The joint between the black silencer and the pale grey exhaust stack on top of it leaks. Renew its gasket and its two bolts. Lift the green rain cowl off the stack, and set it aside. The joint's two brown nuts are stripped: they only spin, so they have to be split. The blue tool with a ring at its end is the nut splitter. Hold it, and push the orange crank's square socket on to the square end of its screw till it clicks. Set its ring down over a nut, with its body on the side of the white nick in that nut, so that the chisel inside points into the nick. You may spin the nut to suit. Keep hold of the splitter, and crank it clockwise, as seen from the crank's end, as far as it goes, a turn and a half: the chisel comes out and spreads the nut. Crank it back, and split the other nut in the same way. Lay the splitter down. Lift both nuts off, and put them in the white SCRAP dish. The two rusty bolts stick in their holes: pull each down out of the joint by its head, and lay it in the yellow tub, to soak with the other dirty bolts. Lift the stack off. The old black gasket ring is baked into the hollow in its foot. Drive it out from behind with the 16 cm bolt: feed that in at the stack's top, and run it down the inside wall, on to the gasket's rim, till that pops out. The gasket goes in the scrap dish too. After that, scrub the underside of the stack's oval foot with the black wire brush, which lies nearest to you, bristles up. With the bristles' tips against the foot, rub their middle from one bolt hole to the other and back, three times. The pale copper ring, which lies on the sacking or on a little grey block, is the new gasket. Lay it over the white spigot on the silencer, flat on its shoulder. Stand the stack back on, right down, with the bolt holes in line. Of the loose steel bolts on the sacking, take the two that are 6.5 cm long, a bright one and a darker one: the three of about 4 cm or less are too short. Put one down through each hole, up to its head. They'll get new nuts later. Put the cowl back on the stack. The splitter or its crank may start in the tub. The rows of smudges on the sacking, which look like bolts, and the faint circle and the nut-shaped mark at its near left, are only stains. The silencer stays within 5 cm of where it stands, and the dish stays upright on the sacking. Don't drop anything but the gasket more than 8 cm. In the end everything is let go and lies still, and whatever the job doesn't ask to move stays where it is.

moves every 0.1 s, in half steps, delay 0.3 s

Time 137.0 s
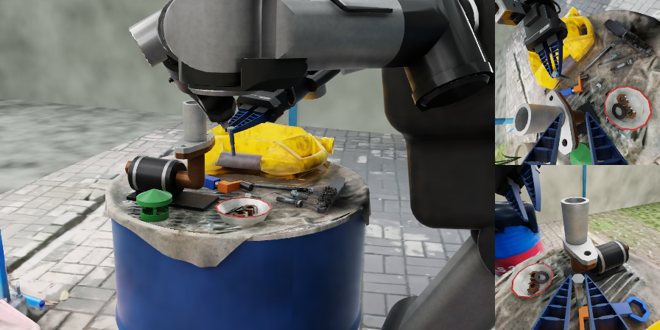C517 R491572546435534432428500569017e600527594 L491561514518567572547559434030e494508403

L568554526477542544500
L568558526474544541500
L566560525471544537500e488516618
L563564521469546536500e499520626
L561566520468546534500
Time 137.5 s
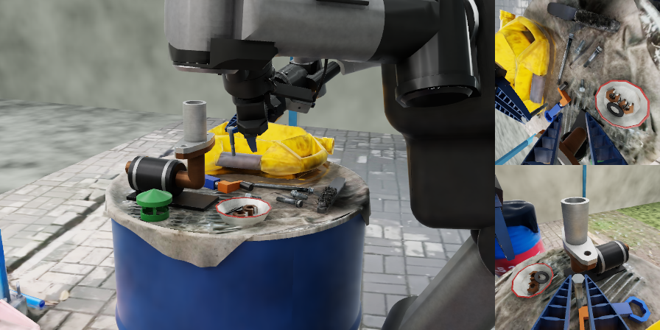C517 R491572546435534432428500569017e600527594 L507575520509586551494551414030e490506422

L557566514467546531500
L554566513466546530500
L543556507469538523500
L533544505475530519500
L519528502483518512500
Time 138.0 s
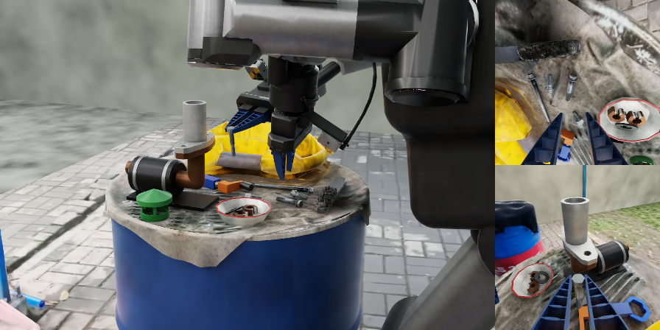C517 R491572546435534432428500569017e600527594 L522592524496598522448517416030e493509452

L514518502489512508500e525480541
L502508501496506505500e515476520
hold
hold
hold
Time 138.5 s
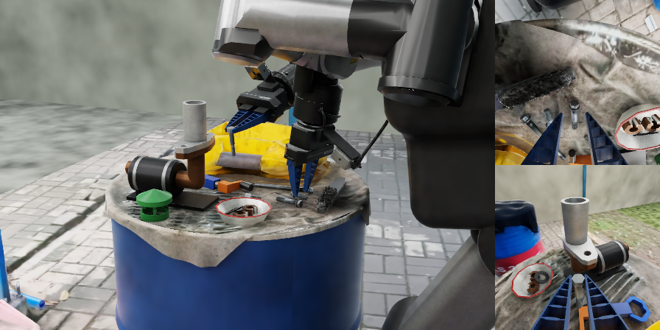C517 R491572546435534432428500569017e600527594 L528599525490599510434500425030e500509468

hold
L497506501
L500514500
L502526501
L504534500
L503530499e506506510
L504522497e506500510
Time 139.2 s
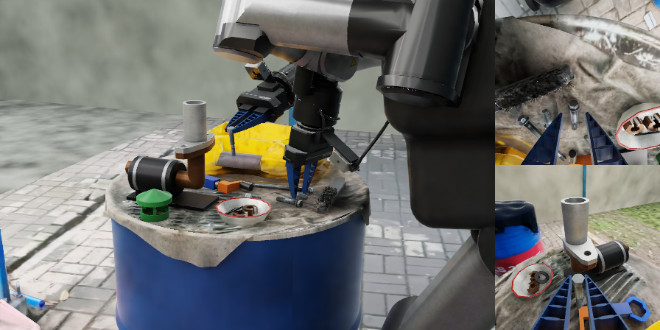C517 R491572546435534432428500569017e600527594 L527602525489599510433500426030e501508469

L501512498
L502506501
L502504501500500500470
L502502501500500500470
L502502501500500500484
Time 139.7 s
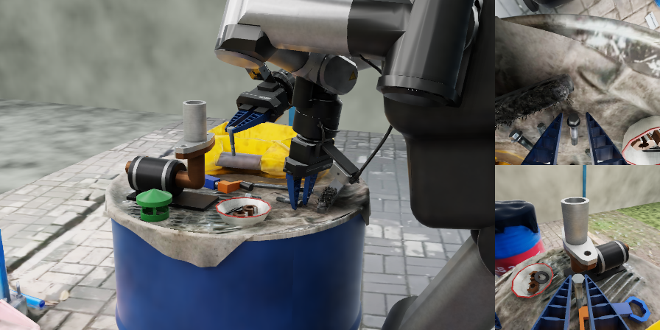C517 R491572546435534432428500569017e600527594 L527607525489599509433500425030e501510470

L502502501500500500485
L503502499500500500485
hold
L503490499
L503480499
L489454495505490489490
L477434489511480481490
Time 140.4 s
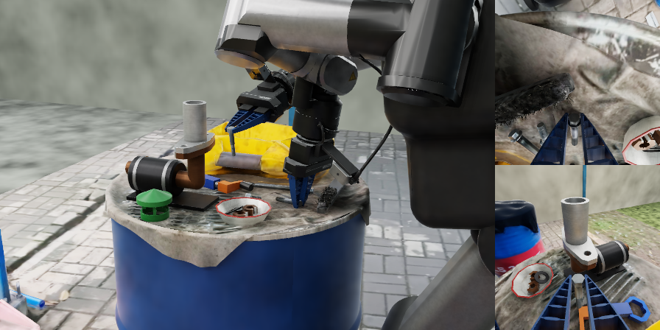C517 R491572546435534432428500569017e600527594 L528606524489599509434500425016e500509467

R496490498 L460434481517468468490
R495480497499498502490 L456444472520460459490
R489452495499498506490 L448444470519454456490
R483430494497498505490 L451440472516452457490
R473424487494494508490 L451438477515452456490
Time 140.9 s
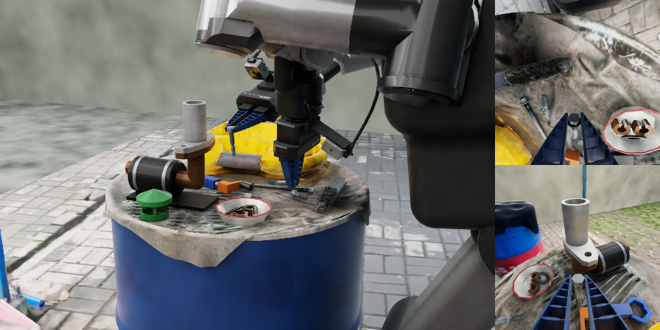C517 R491571545436534431427501568017e599526594 L521592521508598520453521414016e493505451

R465428481493490510490 L450436478515452456490e498520397
R450450474488478512490 L447436481512452457490e503522410
R437466470483466512490 L449436482512452457490
R451494481488480507490 L446436487512454457490
R474508494496496505490e464524478 L443438488511454454490
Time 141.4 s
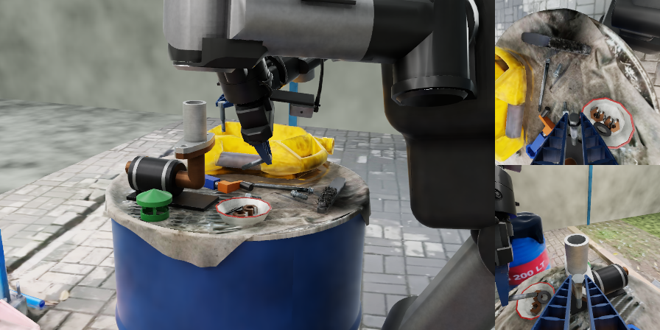C517 R484555541442525423420500560017e592526592 L509576515533585541506542409016e489507423

R495514502 L442442492512454452490
R498510504 L441446494512456452490
R499504502 L436454498512458452490
L435458502513460451490
L432468507516462448490e505552494
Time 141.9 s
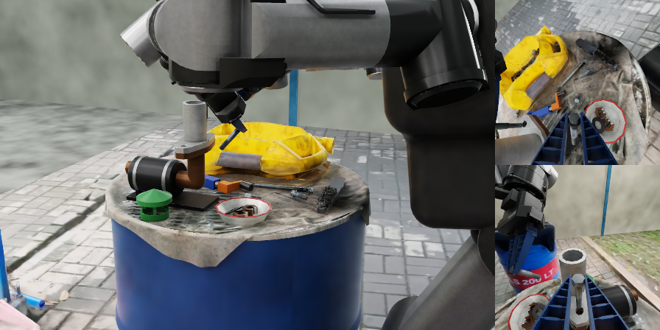C517 R478556538448519416415500553017e579532587 L495559513543563565558537427016e492511409

L428474512521464448490e505562504
L426492520523470447490
L422506525524474450490
L454520518515484469490
L484526506505494489490
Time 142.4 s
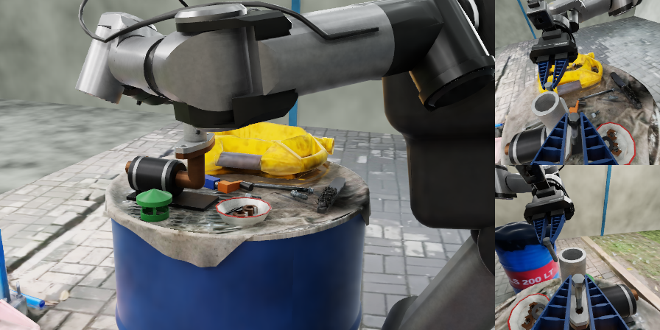C517 R478556538448519416415500553017e579532587 L476551516539530587589511456016e493521408

L499516502
L502514501
L502506501
hold
hold
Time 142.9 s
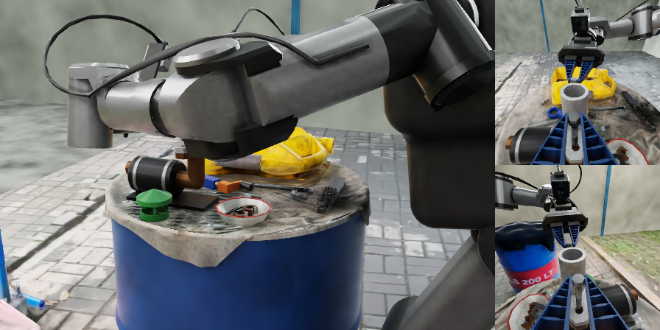C517 R478556538448519416415500553017e579532587 L470556518536519591593501463016e493530413

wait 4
R501502503503500499490 L500502500497500501490
R500504504504500495490 L499506497496500500490
R501502503 L499504497
R499500502 L498502499
R500504500 L498504499
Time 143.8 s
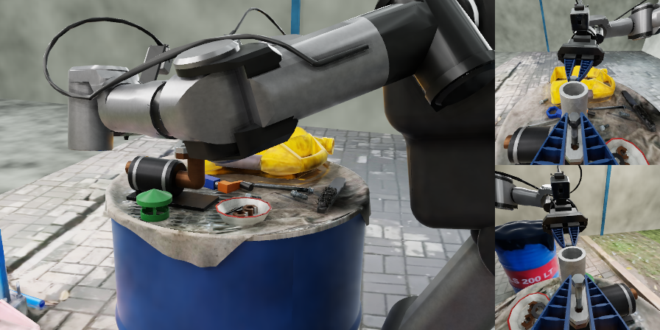C517 R478557538448521417415500553017e579532587 L470557518536520591593500463016e493530413

R500506500 L498506499
R501508498 L498506499
R500510500 L500508500
R500508500 L500506500
R500508500 L501508498
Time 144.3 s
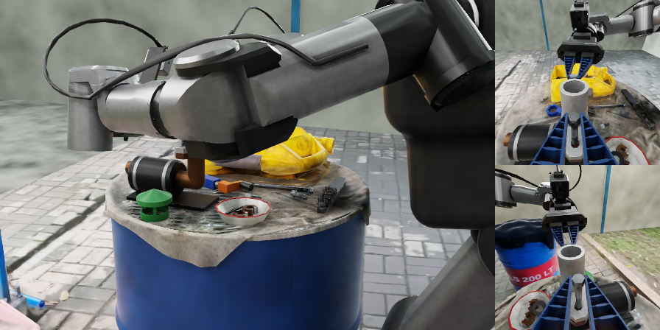C517 R478557539448521417415500553017e579531587 L470557518536520591593500463016e493530413

R500510500 L501508498
R502510501 L502510501
R502510501 L502510501
R500510500 L500510500
R500510500 L498510499
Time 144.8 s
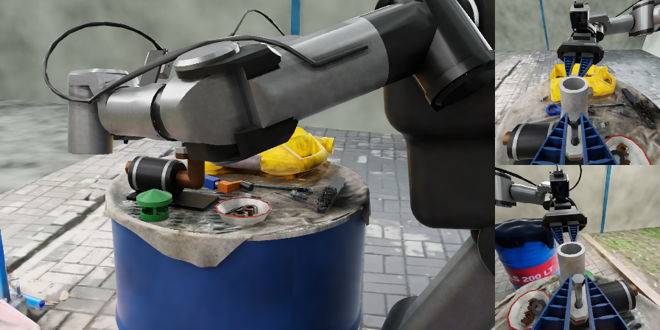C517 R478559539448521417415500553017e579532586 L470559518536520591593500463016e493531414

R500510500 L501510498
R502508501 L501506498
R502508501 L500506500
R500510500 L500508500
R500510500 L502510501
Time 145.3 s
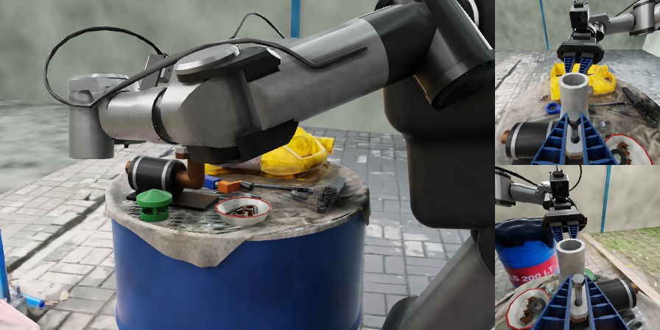C517 R478560539449521417415500553017e578533586 L470560518536520591593500463016e493532414

R500510500 L501510498
R500508500 L501508498
R501508503 L498504499
R501504503
hold
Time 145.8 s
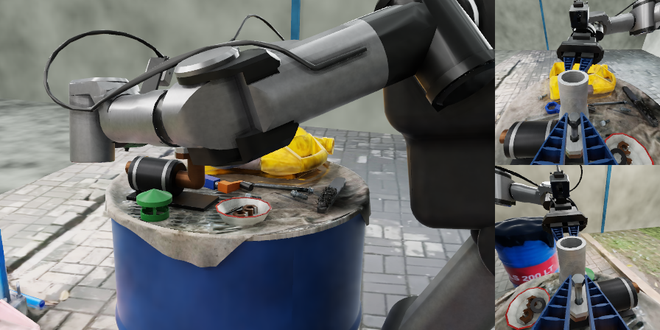C517 R478562538449521417415500552017e578533586 L470562518536520591593500463016e494532415

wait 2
R499514502 L500514500
R499526502 L500524500
R500538500 L500536500
R500542500 L498540499
R499532502 L500532500
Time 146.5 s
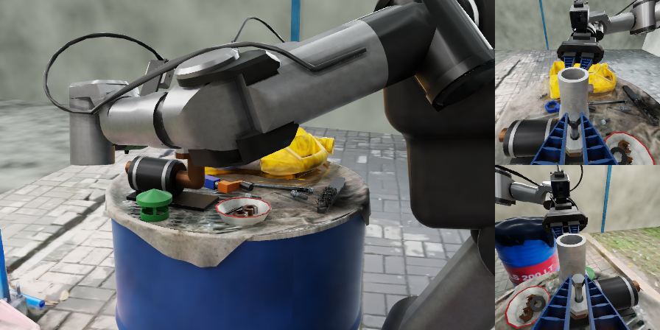C517 R478564539449521417415500552017e578535585 L470564518537520591593500463016e494533416

R499520502 L498520499
R499510502500500500514 L499510497500500500514
R499506502500500500512 L499504497498500499513
R500502500500500500509 L500502500498500499510
hold
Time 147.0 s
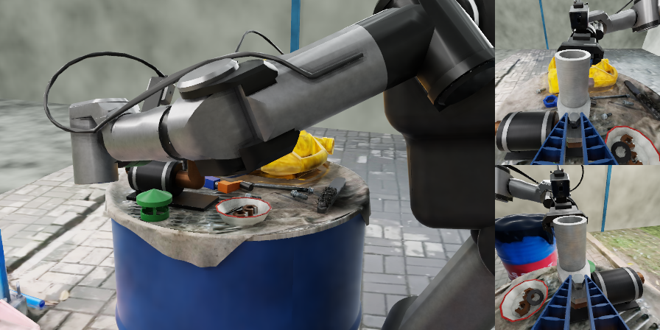C517 R478571539449521417415500552018e576538583 L470570518537520591593500463017e494536418

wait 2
R505496507 L496496489
R509492513 L492490480
R520482532 L479488457495492502540
R529472545 L470486441489484504540
R526474548 L471518450475468506540
